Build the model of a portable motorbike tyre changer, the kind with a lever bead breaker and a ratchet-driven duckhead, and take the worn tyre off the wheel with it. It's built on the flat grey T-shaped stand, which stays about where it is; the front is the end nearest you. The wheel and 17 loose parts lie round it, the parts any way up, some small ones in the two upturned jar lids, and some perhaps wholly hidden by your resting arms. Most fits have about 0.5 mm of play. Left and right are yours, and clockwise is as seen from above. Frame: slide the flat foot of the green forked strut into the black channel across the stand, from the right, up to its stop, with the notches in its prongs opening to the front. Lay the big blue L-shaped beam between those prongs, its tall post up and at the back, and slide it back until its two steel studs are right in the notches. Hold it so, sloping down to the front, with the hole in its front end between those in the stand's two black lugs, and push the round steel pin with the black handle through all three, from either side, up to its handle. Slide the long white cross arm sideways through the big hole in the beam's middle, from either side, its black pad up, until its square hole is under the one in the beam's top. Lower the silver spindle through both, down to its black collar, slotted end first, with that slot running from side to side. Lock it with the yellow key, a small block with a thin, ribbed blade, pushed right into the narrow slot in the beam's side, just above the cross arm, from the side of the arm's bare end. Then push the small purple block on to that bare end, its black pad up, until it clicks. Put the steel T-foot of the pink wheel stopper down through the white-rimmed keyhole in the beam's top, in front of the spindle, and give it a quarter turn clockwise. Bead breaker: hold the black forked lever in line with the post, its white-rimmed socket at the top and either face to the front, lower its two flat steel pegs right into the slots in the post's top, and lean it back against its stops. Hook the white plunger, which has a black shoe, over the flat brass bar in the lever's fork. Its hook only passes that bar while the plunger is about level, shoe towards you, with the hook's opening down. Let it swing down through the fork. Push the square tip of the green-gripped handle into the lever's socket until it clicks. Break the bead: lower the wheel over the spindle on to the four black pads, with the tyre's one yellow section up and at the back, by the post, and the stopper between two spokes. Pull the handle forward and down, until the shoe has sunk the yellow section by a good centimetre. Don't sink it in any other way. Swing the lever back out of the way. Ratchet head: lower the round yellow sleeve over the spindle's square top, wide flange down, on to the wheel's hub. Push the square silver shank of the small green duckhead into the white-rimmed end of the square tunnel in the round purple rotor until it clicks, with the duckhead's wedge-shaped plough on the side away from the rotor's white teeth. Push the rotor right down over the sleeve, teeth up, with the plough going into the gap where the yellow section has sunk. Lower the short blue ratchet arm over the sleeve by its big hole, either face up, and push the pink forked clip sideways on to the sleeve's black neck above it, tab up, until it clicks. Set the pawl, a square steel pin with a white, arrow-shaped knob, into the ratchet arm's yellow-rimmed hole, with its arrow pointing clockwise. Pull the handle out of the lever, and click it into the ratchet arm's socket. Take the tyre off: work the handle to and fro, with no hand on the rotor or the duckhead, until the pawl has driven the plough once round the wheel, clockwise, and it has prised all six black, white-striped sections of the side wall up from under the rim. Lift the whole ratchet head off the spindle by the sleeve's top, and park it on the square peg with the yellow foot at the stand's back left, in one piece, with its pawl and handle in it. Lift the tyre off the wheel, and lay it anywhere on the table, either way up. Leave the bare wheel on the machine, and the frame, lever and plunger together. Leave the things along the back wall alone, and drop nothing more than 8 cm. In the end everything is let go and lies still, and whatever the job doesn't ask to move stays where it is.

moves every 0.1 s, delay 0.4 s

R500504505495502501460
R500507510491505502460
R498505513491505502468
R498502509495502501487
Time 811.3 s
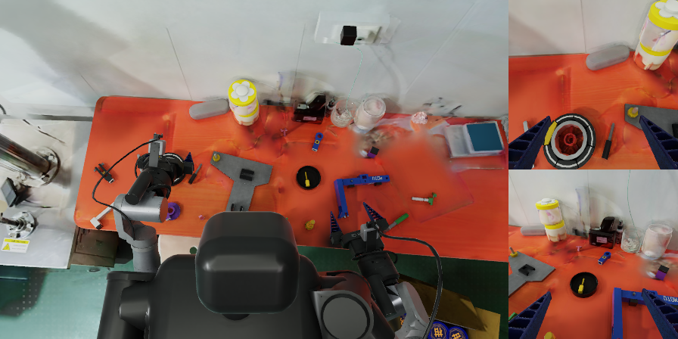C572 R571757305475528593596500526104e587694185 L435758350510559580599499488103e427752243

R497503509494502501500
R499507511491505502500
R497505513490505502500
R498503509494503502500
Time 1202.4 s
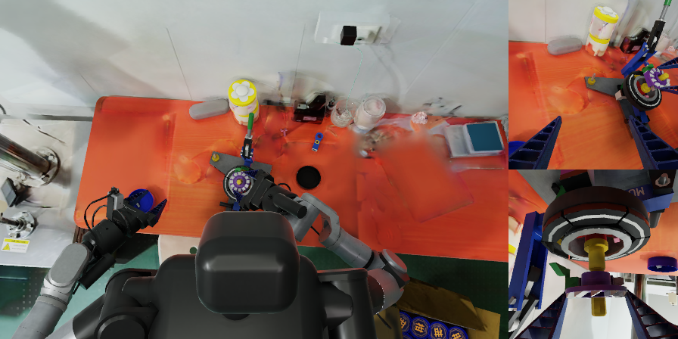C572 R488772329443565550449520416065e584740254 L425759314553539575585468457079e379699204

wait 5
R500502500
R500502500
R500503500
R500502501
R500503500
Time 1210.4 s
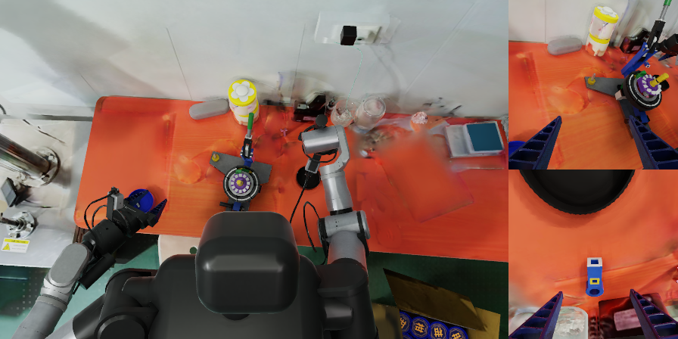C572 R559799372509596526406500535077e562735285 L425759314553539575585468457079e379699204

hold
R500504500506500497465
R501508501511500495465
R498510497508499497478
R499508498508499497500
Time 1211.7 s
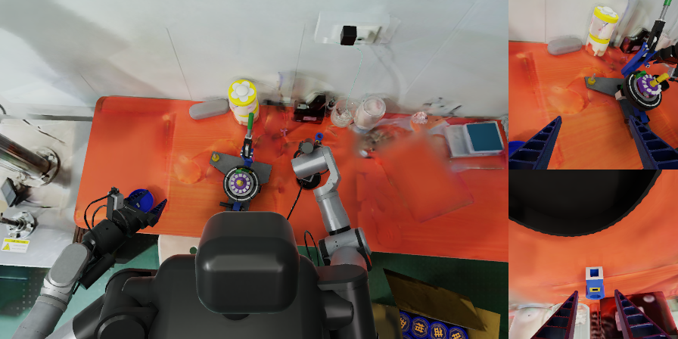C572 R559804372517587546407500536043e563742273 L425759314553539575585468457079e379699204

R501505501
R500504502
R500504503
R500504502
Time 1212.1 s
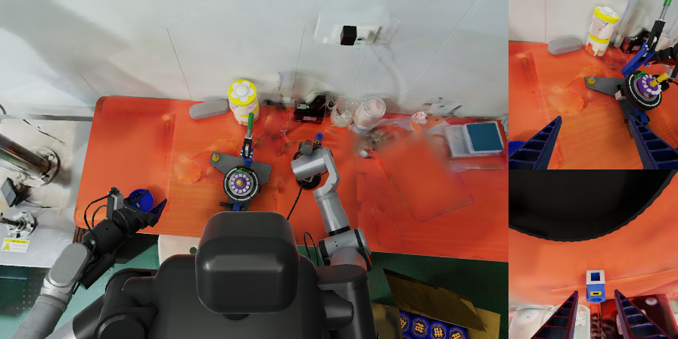C572 R560806373518587547407500536043e563742273 L425759314553539575585468457079e379699204

R500504503
R499504503
R500504503
R500503502
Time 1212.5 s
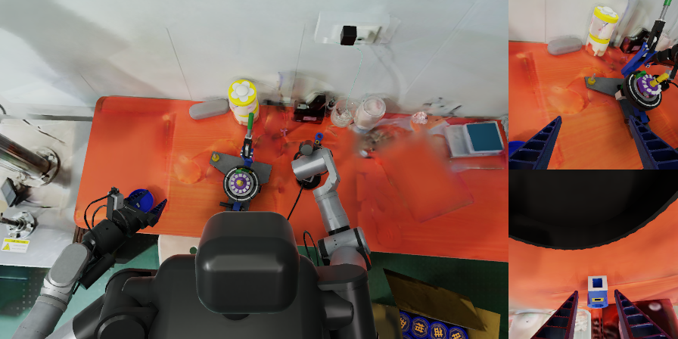C572 R561808374518587546407500536043e563742273 L425759314553539575585468457079e379699204

R499502501
hold
hold
hold
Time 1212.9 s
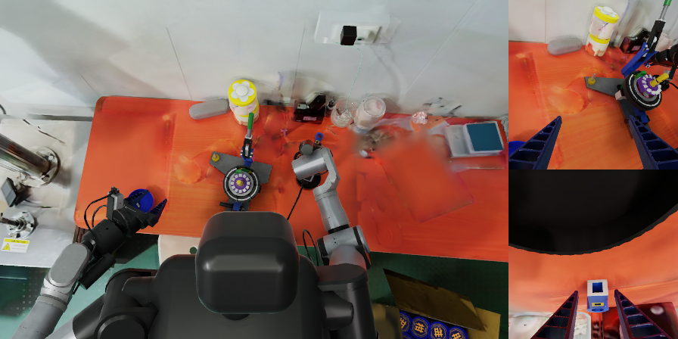C572 R561810375518587546407500536043e562742274 L425759314553539575585468457079e379699204

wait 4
R500500500501500500460
R500500500501500500460
R500501499500500500472
R500501499500500500481
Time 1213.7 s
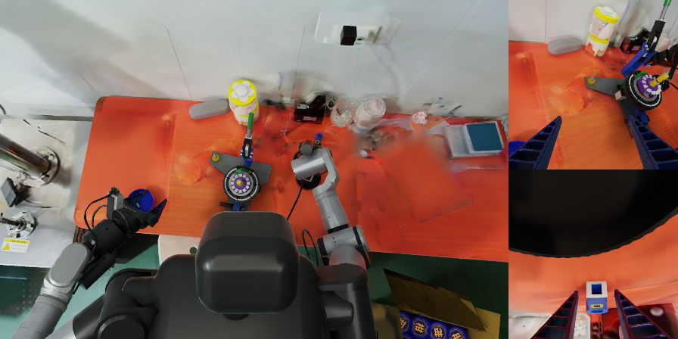C572 R561810375518587547407500536043e562742274 L425759314553539575585468457079e379699204

R500501499500500500481
R500501499500500500481
hold
hold
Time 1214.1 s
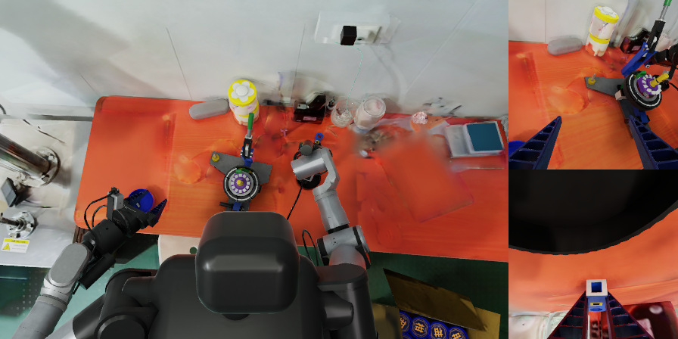C572 R560810375518586548407500536020e562742274 L425759314553539575585468457079e379699204

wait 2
R500489499
R500477499
R493470497501493499490
R486472492502486498490
R481477486502482498490
R478479484502481498490
R478478484502481497490
R478477484502481497490
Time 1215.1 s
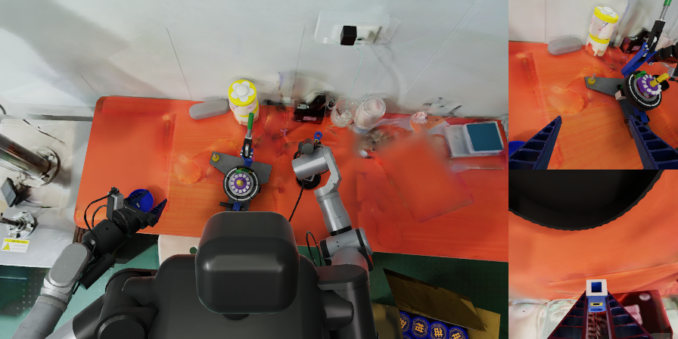C572 R558802373516586548405501530020e565742272 L425759314553539575585468457079e379699204

R478476484502481497490
R478476484502481497490
R478475484502481498490
R478475484502481498490
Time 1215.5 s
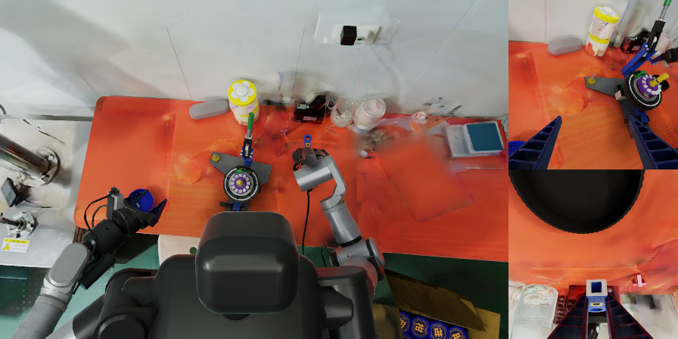C572 R549795365504585552400504503020e572743265 L425759314553539575585468457079e379699204

R478475484502481497490
R478475483502481497490
R478475484502481497490
R478474485503481497490
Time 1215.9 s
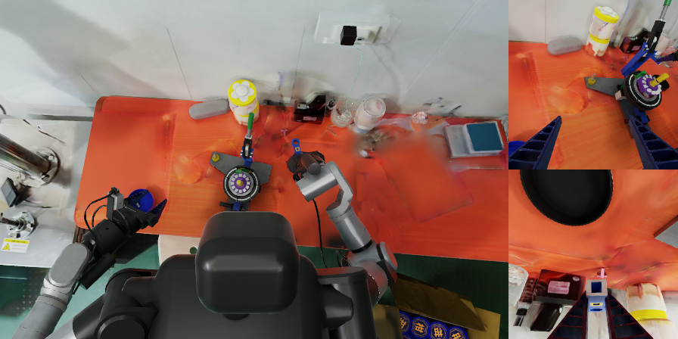C572 R539786358492585553403507475020e579741262 L425759314553539575585468457079e379699204

R477473485503481498490
R478474485502481498490
R478475485502481497490
R478475486503481497490
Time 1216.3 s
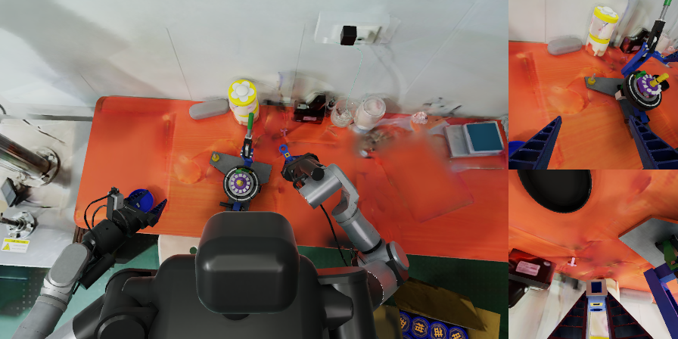C572 R530777349481585550414511449020e585737262 L425759314553539575585468457079e379699204

R477476485503480497490
R478477485503481497490
R483483489502486498490
R488489493502490499490
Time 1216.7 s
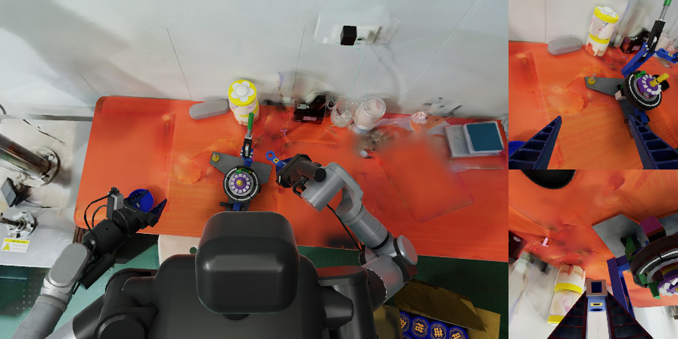C572 R520768342470585544432514428020e589732266 L425759314553539575585468457079e379699204

R491491494502491499490
R490490494501491499490
R492492496501493499490
R492494496502493499490
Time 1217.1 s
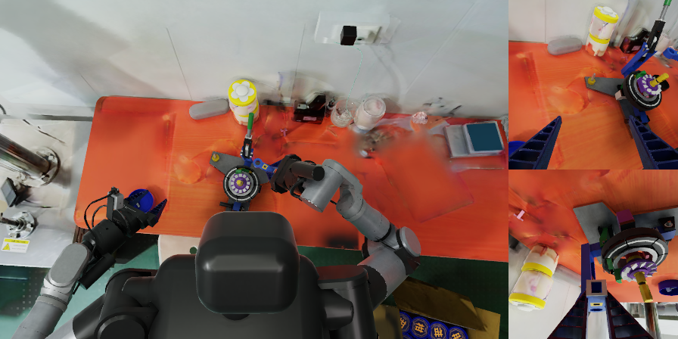C572 R512762335463585538451517414020e590729271 L425759314553539575585468457079e379699204

R491495494502491498490
R490494494502491498490
R490495495501492499490
R493496496501494499490
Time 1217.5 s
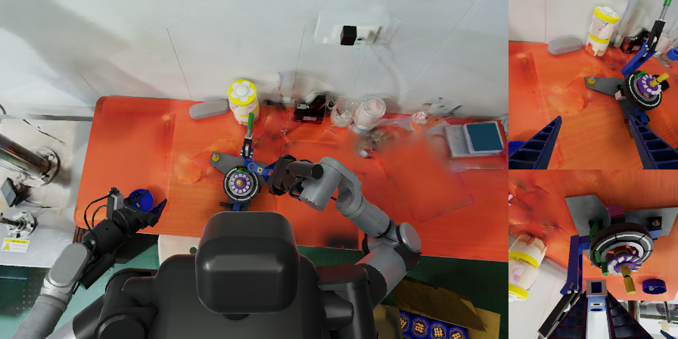C572 R508759332460585534462518409020e589727273 L425759314553539575585468457079e379699204

R494497497501494499490
R492498496501493499490
R492498497501494500490
R493498497501495500490
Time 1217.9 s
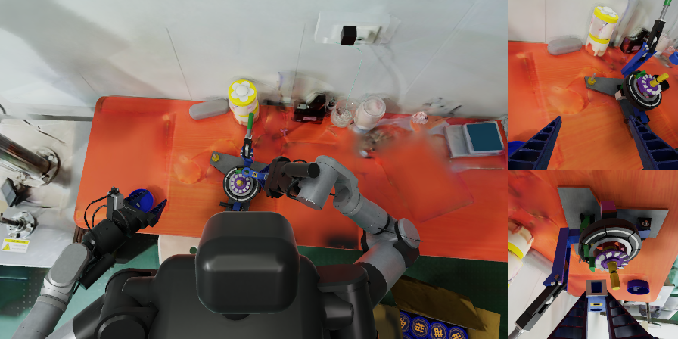C572 R505758329458586530473519406020e589726276 L425759314553539575585468457079e379699204

R494498498501495499490
R494498498501495499490
R495498498501496500490
R496498498501497500490
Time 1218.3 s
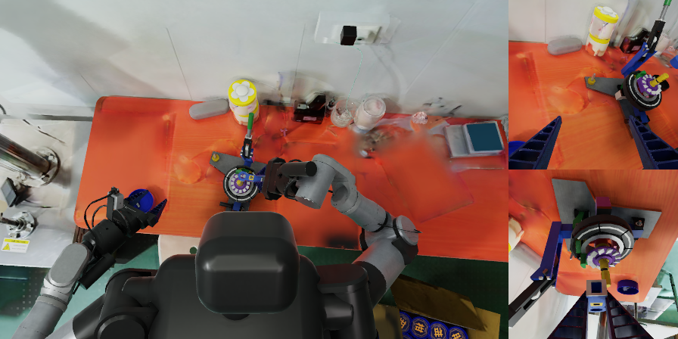C572 R502758326456586526481520404020e588726277 L425759314553539575585468457079e379699204

R497500500
R497501501501498500490
R498502502
R499503502
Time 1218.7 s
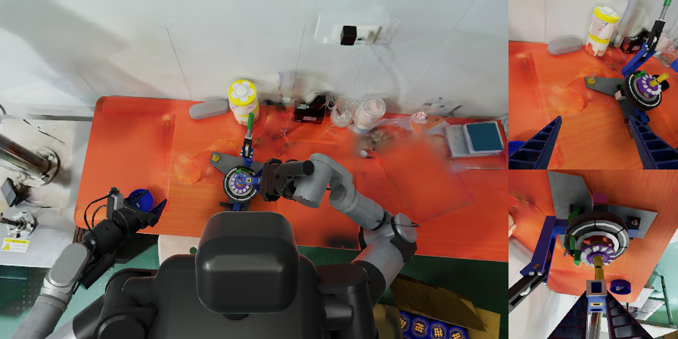C572 R500759325455586524487520403020e587725278 L425759314553539575585468457079e379699204

R499504502501499500490
R499504501
R499503501
R499503502501499500490
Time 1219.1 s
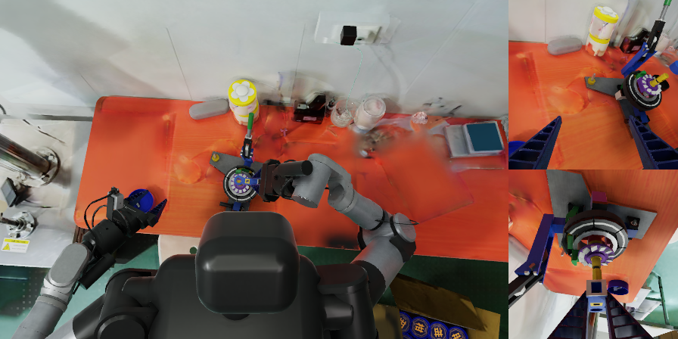C572 R499760325455586523489520403020e586726278 L425759314553539575585468457079e379699204

R499504502
R500502502
hold
R500499502
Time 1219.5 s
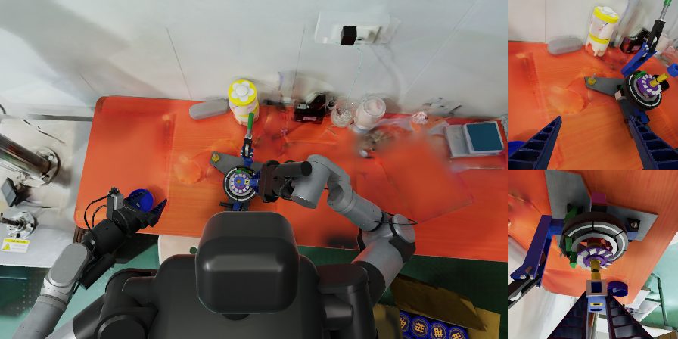C572 R499762324455586523490521403020e586727278 L425759314553539575585468457079e379699204

R500499502
R500499501
hold
hold
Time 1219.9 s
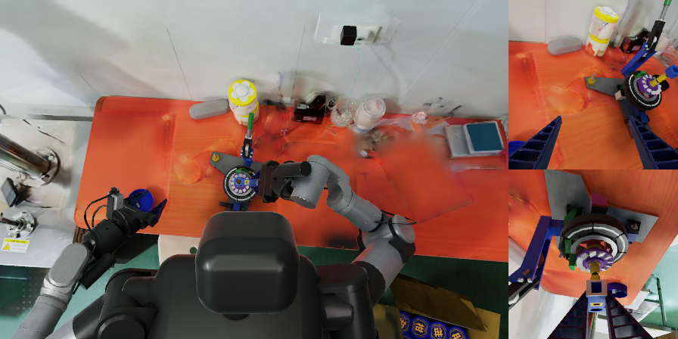C572 R499763325455586523491521403020e586727277 L425759314553539575585468457079e379699204

R500501501
R500503500
R500505500
R500504499
R499502499
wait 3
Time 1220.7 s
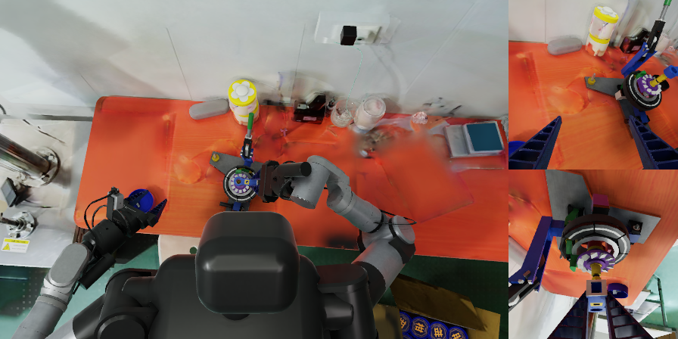C572 R499764325455586523491522403020e586727277 L425759314553539575585468457079e379699204

hold
R500501500
R500502500
R500503501
R500503500
R500502500
R500502500
R500503501
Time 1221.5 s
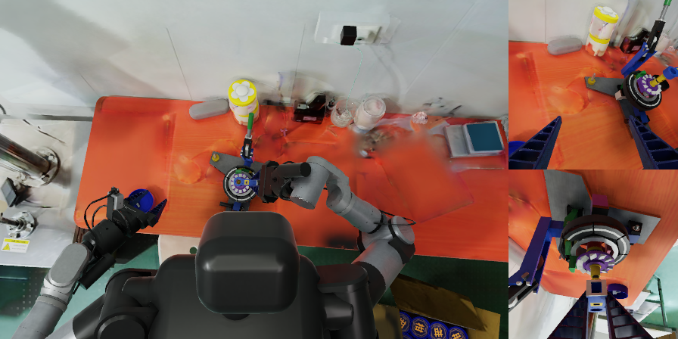C572 R498764325455586523491522403020e586728276 L425759314553539575585468457079e379699204

R501505501
R501506501
R501505501
R500505501
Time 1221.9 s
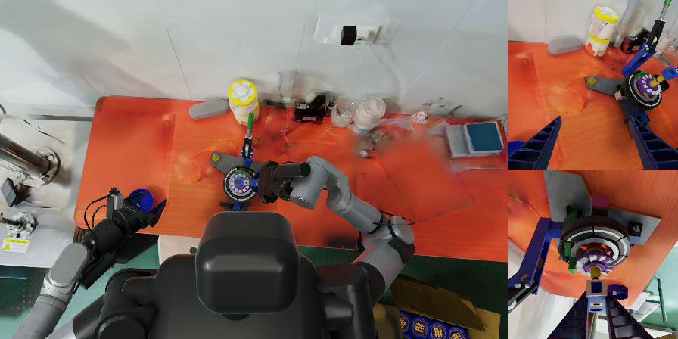C572 R498765325455586523491522403020e586728276 L425759314553539575585468457079e379699204

R500505501
R500505500
R501505501
R501505501
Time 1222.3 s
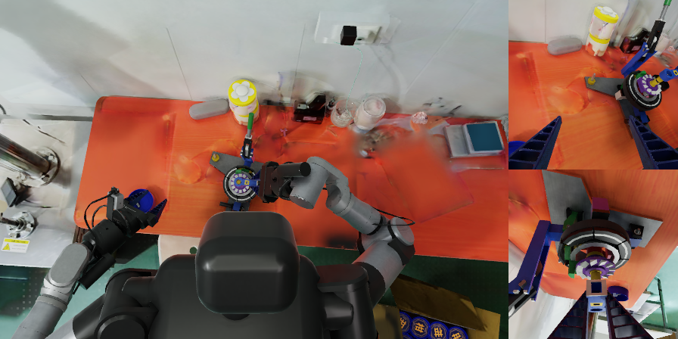C572 R499767326455586523491522403020e586728275 L425759314553539575585468457079e379699204

R501506501
R500505501
R500505501
R500505501
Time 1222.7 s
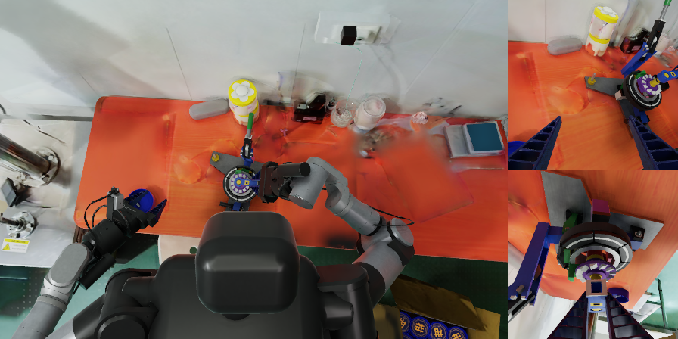C572 R499769326455586523491522403020e586729275 L425759314553539575585468457079e379699204

R501506500
R501505500
R500505501
R500505501
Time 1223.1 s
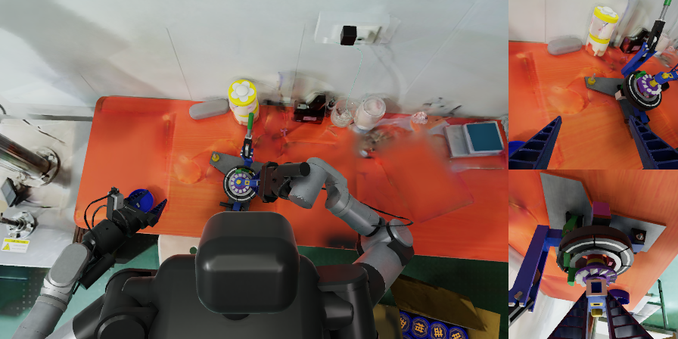C572 R499771327455586523491522403020e586729274 L425759314553539575585468457079e379699204

R501505501
R501505501
R500505501
R500505501
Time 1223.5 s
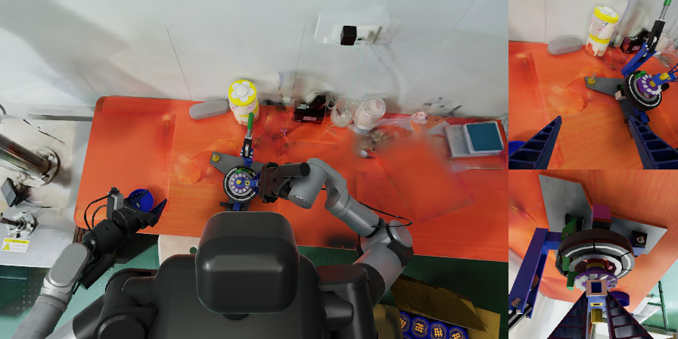C572 R499773327455586523491522403020e586730274 L425759314553539575585468457079e379699204

R501505501
R501504501
R500503500
R500503500
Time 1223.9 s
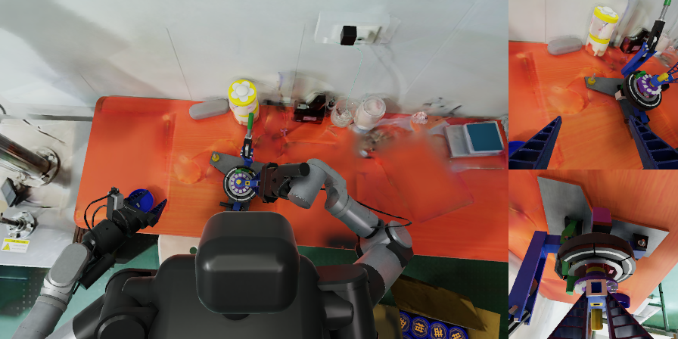C572 R499774327455586523491522403020e586731273 L425759314553539575585468457079e379699204

R500504500
R501504501
R501503501
R500500500
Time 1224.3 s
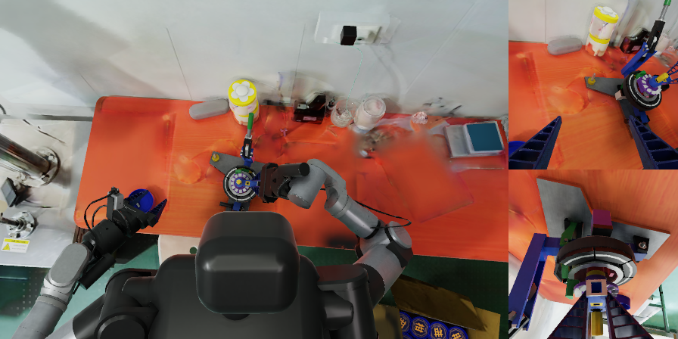C572 R499776328455586523491522403020e586731273 L425759314553539575585468457079e379699204

hold
R501499500
hold
hold
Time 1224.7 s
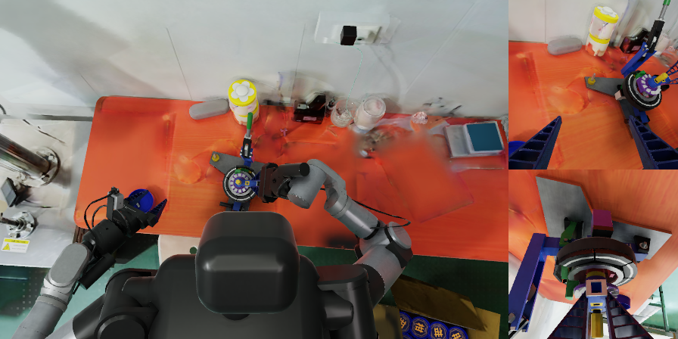C572 R499776328454586523491522403020e585731272 L425759314553539575585468457079e379699204

hold
hold
R500500500500500501514
R500500500501500501513
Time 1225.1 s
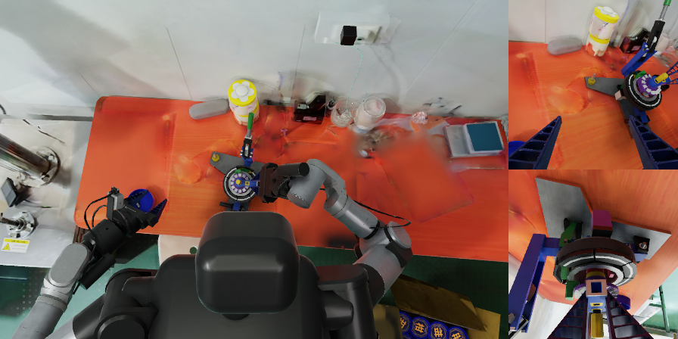C572 R499776328455586523491521403020e585731273 L425759314553539575585468457079e379699204

R500500500500500500511
hold
hold
hold
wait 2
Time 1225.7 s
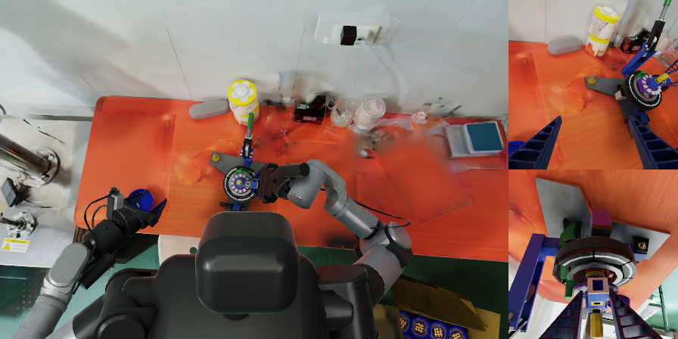C572 R499776327454586523491521403032e586731272 L425759314553539575585468457079e379699204

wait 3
R507488497
R514475494
R520468506504497497500
R521467517507494494500
R522466532509492491500
R523468539510491489500
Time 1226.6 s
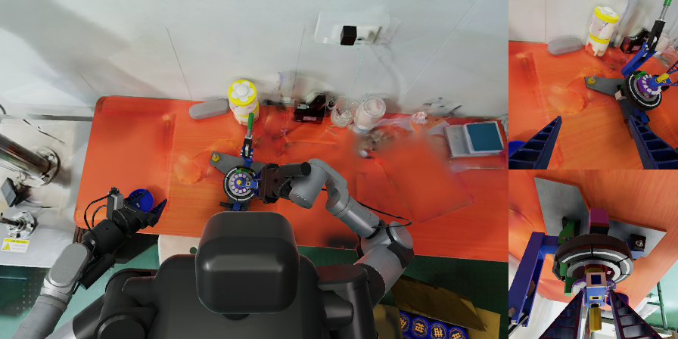C572 R500773326454586522491520403032e587729273 L425759314553539575585468457079e379699204

R514480526506495494500
R505493509
hold
hold
